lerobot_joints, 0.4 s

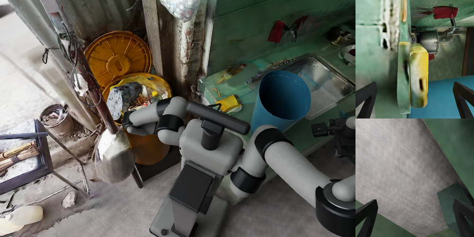R joints -56 143 -38 -134 17 -31 -73, 273 -392 303, 5 -10 -99, 94 33 1, 90. L joints 4 62 -59 -132 117 -40 -28, 432 76 20, 95 -33 2, -2 1 100, 90. Torso joints 709. Base. Camera -293 -62 991, 49 27 -83, 47 -88 -1
{"right_j1.pos": -55.9, "right_j2.pos": 143.1, "right_j3.pos": -38.3, "right_j4.pos": -134.1, "right_j5.pos": 17.0, "right_j6.pos": -31.2, "right_j7.pos": -72.9, "right_grip.pos": 99, "left_j1.pos": 3.8, "left_j2.pos": 61.8, "left_j3.pos": -58.7, "left_j4.pos": -131.8, "left_j5.pos": 117.4, "left_j6.pos": -40.3, "left_j7.pos": -27.6, "left_grip.pos": 100, "t1.pos": 709.3, "forward.pos": 0.0, "left.pos": 0.0, "turn_left.pos": 0.0}

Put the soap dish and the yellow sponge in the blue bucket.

{"right_j1.pos": -55.9, "right_j2.pos": 143.1, "right_j3.pos": -38.3, "right_j4.pos": -134.1, "right_j5.pos": 17.0, "right_j6.pos": -31.2, "right_j7.pos": -72.9, "right_grip.pos": 100, "left_j1.pos": 4.5, "left_j2.pos": 60.0, "left_j3.pos": -57.1, "left_j4.pos": -131.9, "left_j5.pos": 116.6, "left_j6.pos": -39.4, "left_j7.pos": -25.6, "left_grip.pos": 100, "t1.pos": 709.3, "forward.pos": 0.0, "left.pos": 0.0, "turn_left.pos": 0.0}
